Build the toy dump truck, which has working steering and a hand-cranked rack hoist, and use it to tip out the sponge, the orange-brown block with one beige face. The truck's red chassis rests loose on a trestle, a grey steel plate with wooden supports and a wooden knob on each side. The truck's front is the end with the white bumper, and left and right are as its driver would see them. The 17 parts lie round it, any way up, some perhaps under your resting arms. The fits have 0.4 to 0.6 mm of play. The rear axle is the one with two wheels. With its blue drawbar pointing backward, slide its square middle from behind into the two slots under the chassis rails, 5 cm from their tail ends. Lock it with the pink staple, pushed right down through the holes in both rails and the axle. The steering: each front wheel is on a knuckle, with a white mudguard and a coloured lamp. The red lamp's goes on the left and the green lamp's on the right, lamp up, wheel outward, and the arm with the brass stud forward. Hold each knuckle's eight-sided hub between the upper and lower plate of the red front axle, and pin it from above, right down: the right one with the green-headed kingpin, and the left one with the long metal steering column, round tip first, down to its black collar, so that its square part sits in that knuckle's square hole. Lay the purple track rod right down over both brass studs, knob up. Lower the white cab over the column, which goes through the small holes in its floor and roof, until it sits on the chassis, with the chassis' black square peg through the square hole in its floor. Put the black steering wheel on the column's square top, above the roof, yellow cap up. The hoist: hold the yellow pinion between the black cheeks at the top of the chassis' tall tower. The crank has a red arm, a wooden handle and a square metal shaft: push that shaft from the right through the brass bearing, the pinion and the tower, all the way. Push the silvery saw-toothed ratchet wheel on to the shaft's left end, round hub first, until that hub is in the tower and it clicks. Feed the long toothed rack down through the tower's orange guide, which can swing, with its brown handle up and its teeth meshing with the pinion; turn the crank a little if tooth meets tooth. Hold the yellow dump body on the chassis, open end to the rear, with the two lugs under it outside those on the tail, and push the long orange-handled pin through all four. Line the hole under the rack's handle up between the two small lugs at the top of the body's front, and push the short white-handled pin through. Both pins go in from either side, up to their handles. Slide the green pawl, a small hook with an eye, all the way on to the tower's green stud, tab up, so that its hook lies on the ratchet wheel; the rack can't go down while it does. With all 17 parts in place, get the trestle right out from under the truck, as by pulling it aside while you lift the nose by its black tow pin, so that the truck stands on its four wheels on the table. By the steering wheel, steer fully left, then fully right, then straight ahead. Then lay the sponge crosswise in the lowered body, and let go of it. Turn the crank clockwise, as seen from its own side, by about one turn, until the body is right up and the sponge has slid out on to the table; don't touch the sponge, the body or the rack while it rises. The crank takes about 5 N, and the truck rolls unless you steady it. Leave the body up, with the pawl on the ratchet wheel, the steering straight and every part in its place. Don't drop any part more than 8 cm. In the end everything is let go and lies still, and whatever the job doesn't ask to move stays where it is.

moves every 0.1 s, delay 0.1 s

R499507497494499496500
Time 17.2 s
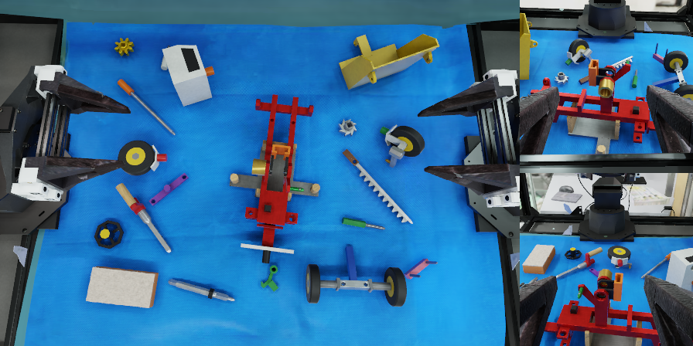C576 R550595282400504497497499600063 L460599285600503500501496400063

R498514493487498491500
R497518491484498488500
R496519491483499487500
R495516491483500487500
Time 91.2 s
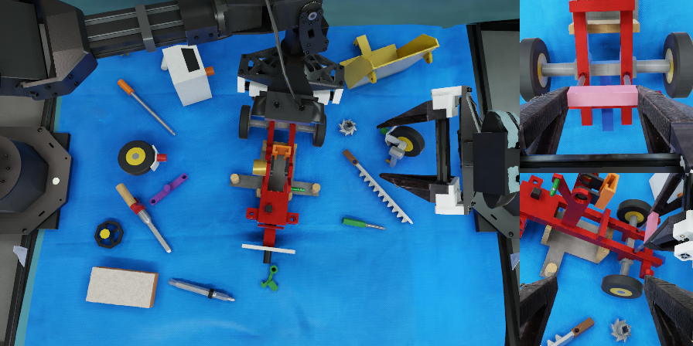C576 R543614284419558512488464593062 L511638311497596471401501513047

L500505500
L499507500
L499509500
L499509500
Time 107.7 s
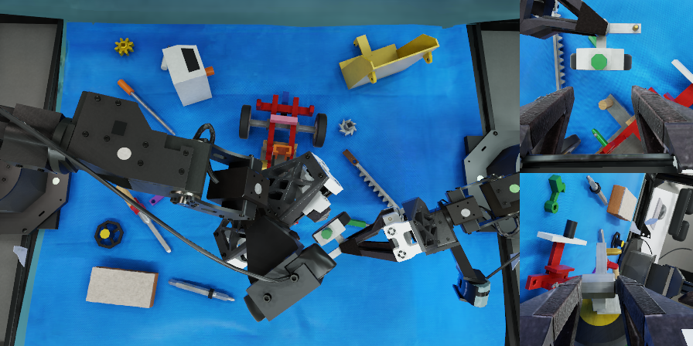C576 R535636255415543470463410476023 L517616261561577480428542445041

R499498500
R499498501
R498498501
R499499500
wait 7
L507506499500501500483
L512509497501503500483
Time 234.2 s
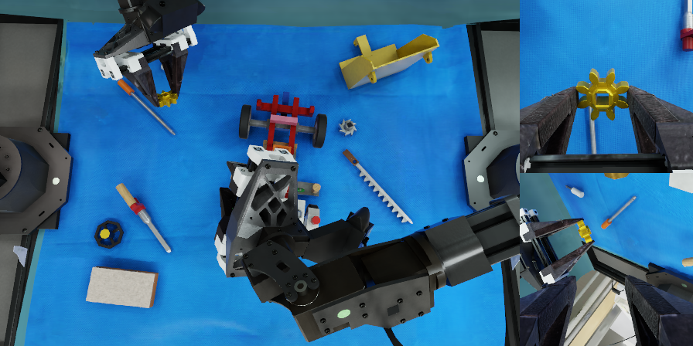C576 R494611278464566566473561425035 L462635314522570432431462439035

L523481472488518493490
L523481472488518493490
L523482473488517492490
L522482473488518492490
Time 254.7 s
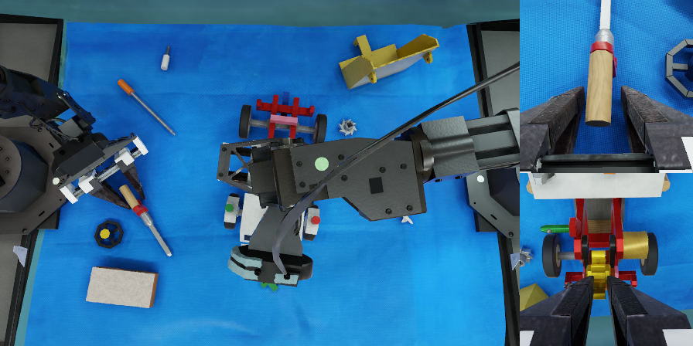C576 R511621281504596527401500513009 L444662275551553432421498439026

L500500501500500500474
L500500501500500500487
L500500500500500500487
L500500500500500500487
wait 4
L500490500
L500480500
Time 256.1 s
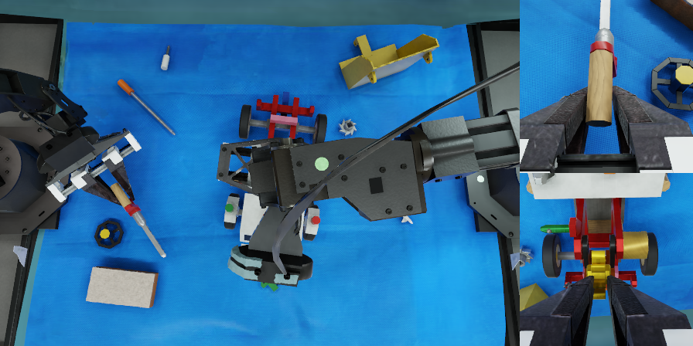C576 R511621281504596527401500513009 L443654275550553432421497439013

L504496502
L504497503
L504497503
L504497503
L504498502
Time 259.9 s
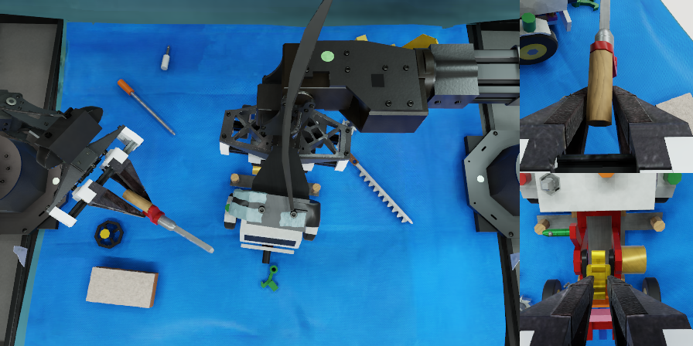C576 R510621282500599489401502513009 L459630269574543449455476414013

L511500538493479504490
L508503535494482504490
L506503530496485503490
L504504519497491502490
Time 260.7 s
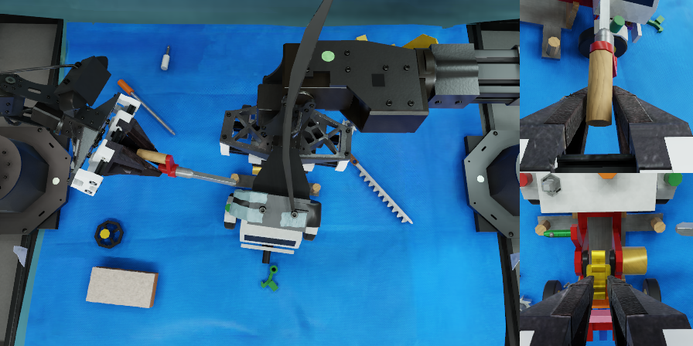C576 R511621282500599489401502513009 L463631284584544468484464408013

L505502514499495501490
L505501512499495501490
L507500509500497501490
L509500505
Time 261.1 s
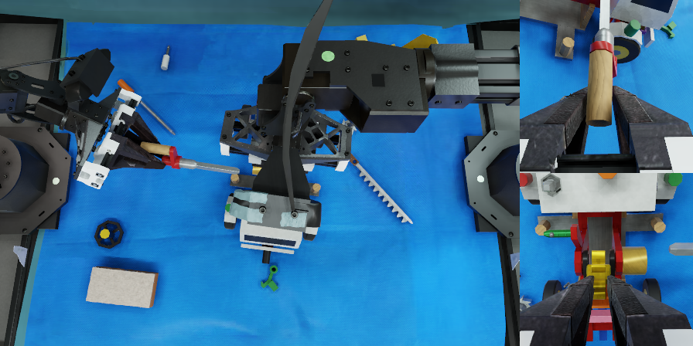C576 R511621282500599489401502513009 L464632287585544472489462408013

L509501504
L506500502
L503500501
L502500501
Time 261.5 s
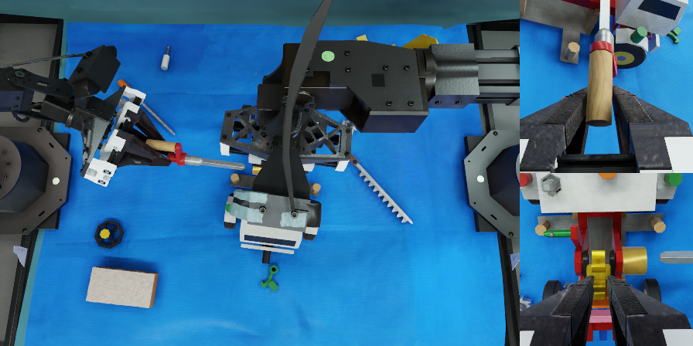C576 R511621282500599489401502513009 L466632288585545473491461408013

L502500502
L502500502
L502500501
hold
hold
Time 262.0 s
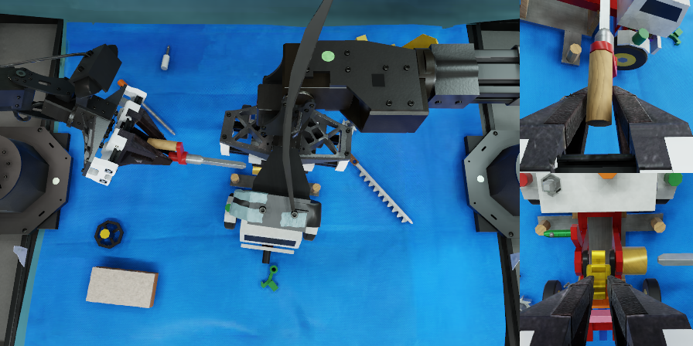C576 R511621282500599489401502513009 L466632288585545473491462408013

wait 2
R500502501
R501505501
R501506501
R500507501
R499507501
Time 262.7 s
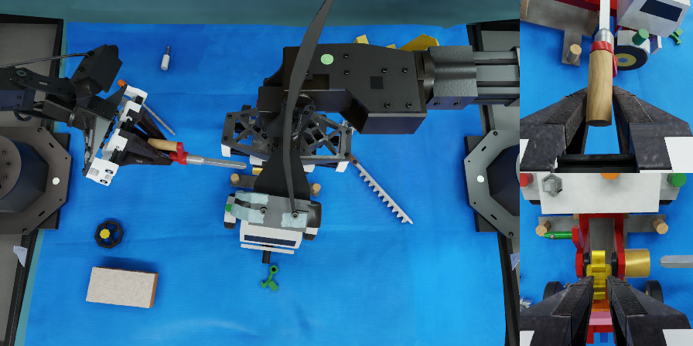C576 R511623282501599489401502513009 L466632288585545473491462408013

R499508501
R500506501
R500504501
R500502501
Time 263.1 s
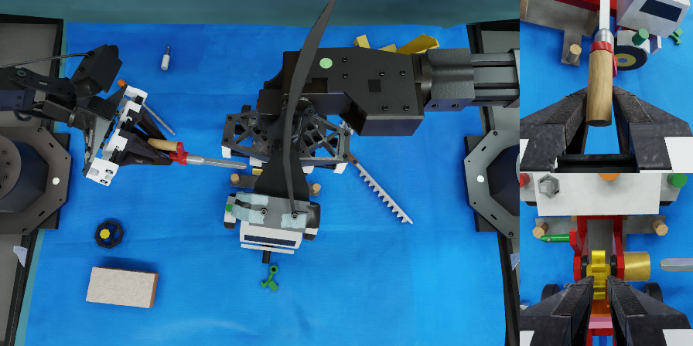C576 R511624282500599489401501513009 L466632288585545473491462408013

R500502501
R500502501
R500502501
R500502501
R500502501
R500502501
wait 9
R500504501
R500506501
R500509501
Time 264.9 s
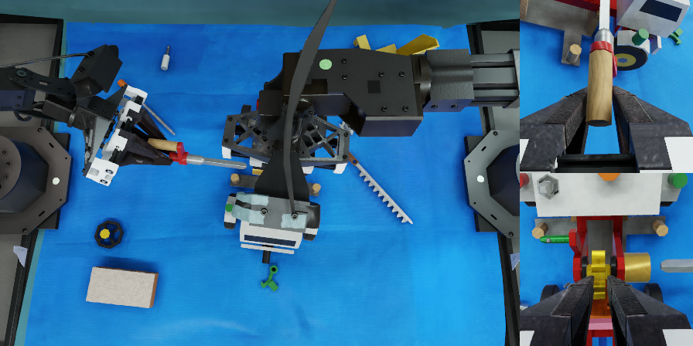C576 R511625282500599489401501513009 L466632288585545473491462408013

R500509501
R500506501
R500503502
R500502502
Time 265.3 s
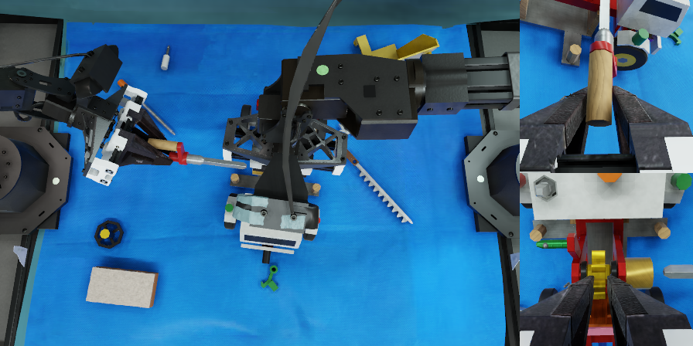C576 R511627282500599489401501513009 L466632288585545473491462408013

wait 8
R500500498 L503500500
L506501500
R500500498500499500491 L507500500501500499490
L508500499
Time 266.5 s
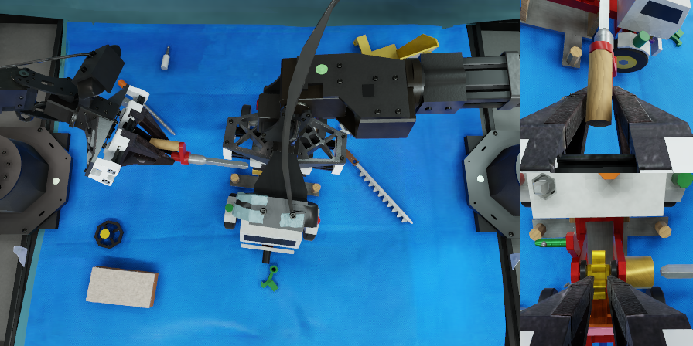C576 R511628283500599489401502513009 L467632288585545473491463408013

L509500499
L507501499
L507500500
L507500500
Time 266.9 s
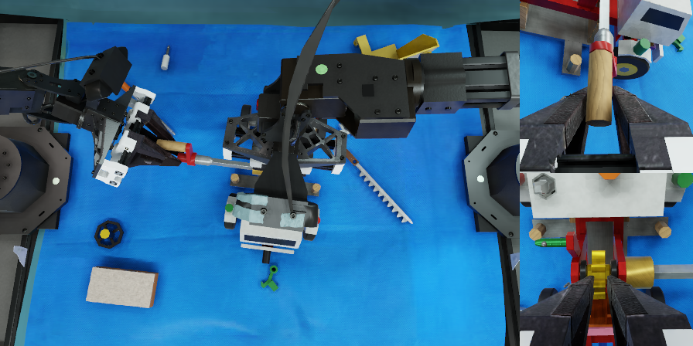C576 R511628283500599489401502513009 L470632288585545473490463408013

L506500499
L506501499
L508500499
L506500499
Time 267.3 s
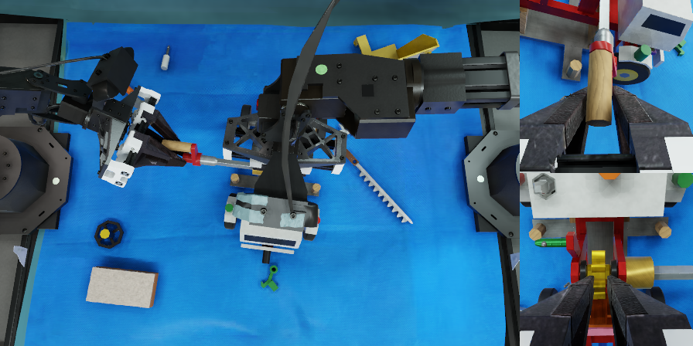C576 R511628283500599489401502513009 L472632288585545473491463408013

L506500499
L507500498
L506500499
L504500499
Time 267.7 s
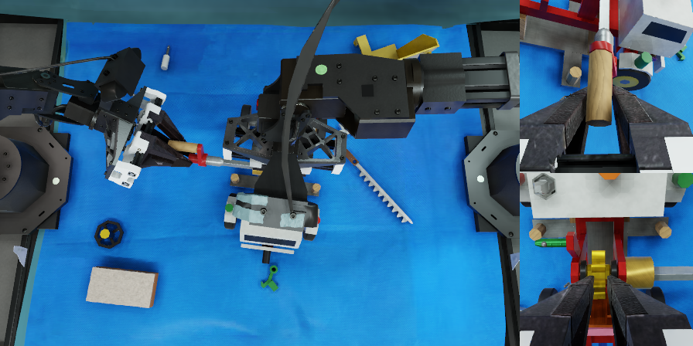C576 R511628283500599489401502513009 L474632287585545473491463408013

hold
hold
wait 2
L503500500
L506500498
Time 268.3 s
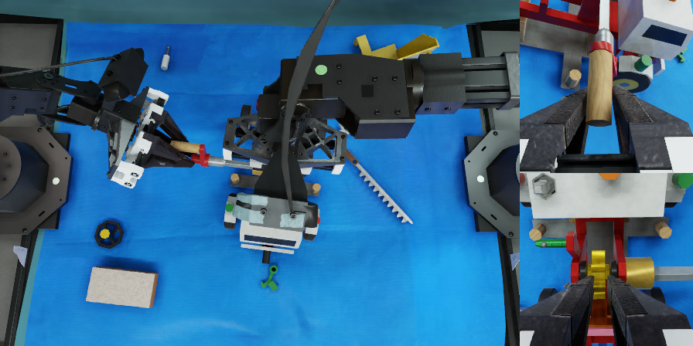C576 R511628283500599489401502513009 L475632287585545474491463408013

L506500499
L506500498
L507499499
L506500499
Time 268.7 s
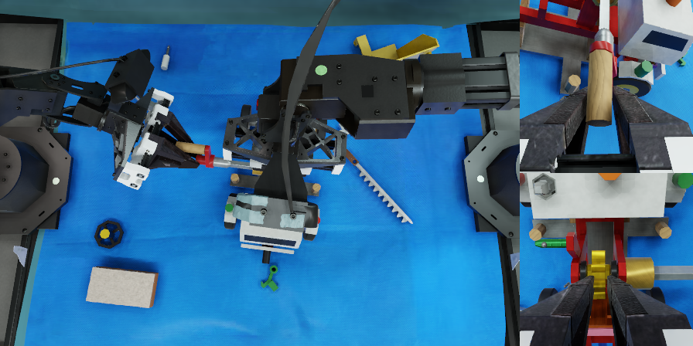C576 R511628283500599489401502513009 L477632287585545473491463408013

L506500499
L507500499
L506499498
L506498499
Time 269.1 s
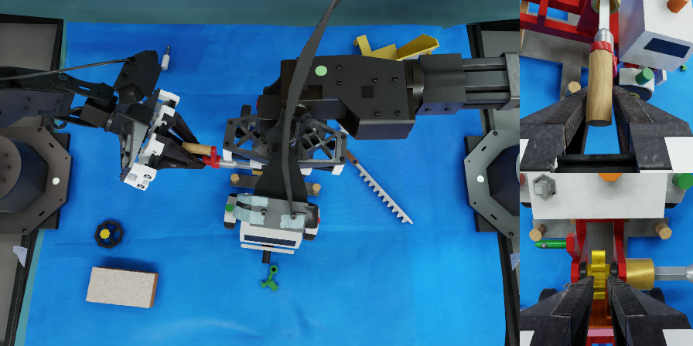C576 R511628282500599489401502512009 L479632287585545474491463408013

L507499499
L506499499
L506499498
L507499499
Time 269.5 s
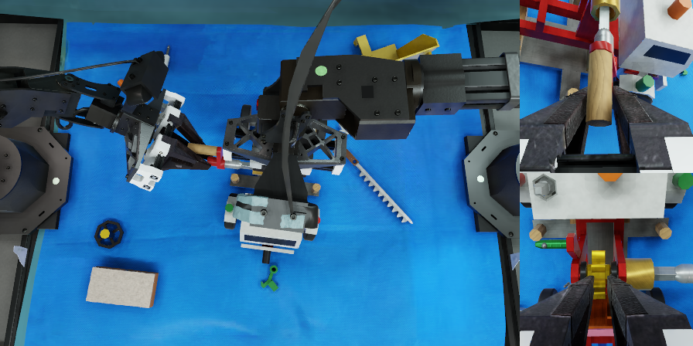C576 R511628282500599489401502512009 L481632286585545473491463408013

L506499499
L504499499
L502499500
hold
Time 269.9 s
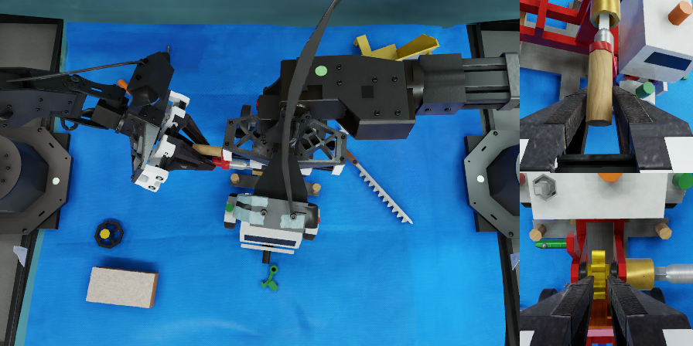C576 R511628282500599489401502512009 L483632286585545473491463408013

hold
hold
R500500501500500500514
R500499501500500501507
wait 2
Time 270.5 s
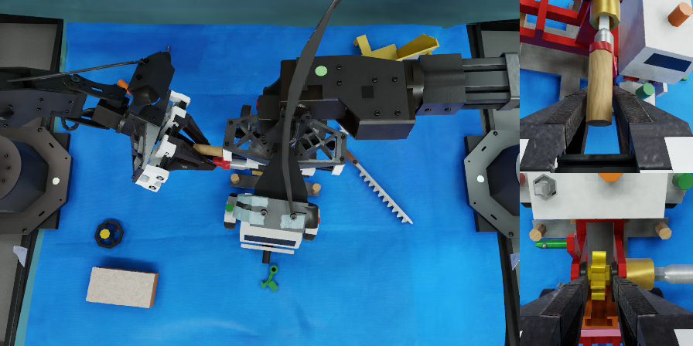C576 R511628282500599489401501512017 L483632286585545473491463408013

hold
hold
hold
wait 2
L503500499
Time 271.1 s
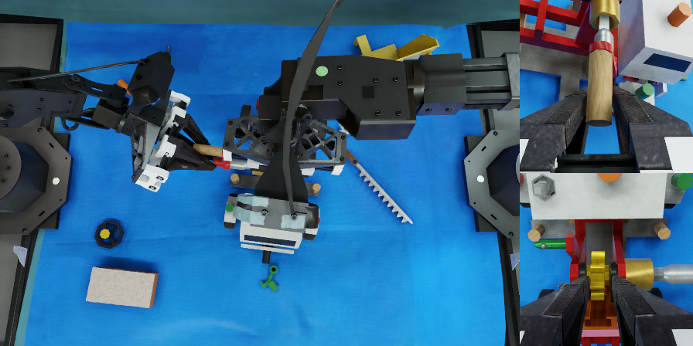C576 R511628282500599489401501512016 L483632286585545473491463408013

L505501499
L507501499
L507502499
L508502499
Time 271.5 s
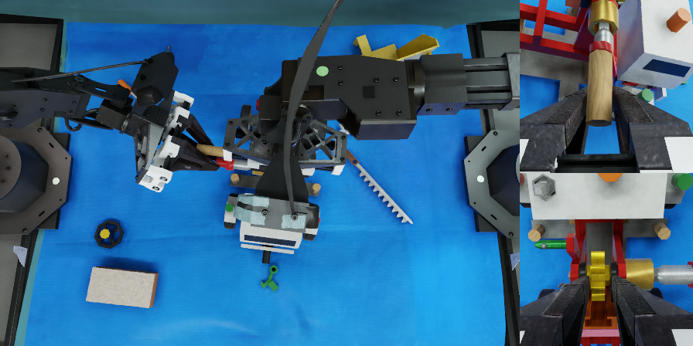C576 R511628282500599489401501512016 L485632286586544473490463408013

L507501499
L507502499
L508501499
L508501499
